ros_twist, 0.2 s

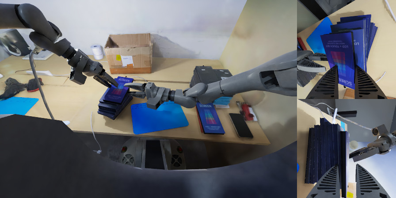R 271 146 158, 33 94 -12, 3 12 99, 50. L 287 235 174, 17 -51 -85, 34 83 -43, 50. Base. Head 0 47. Camera -234 26 623, 68 0 -74, 1 -100 0

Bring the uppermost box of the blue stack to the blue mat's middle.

right_twist: {linear: {x: 0.000, y: 0.000, z: 0.000}, angular: {x: 0.00, y: 0.00, z: 0.00}}
right_gripper: {position: 0.051}
left_twist: {linear: {x: -0.005, y: -0.027, z: 0.000}, angular: {x: 0.00, y: 0.00, z: 0.00}}
left_gripper: {position: 0.051}
cmd_vel: {linear: {x: 0.000, y: 0.000}, angular: {z: 0.00}}
head: {pan: 0.00, tilt: 0.00}
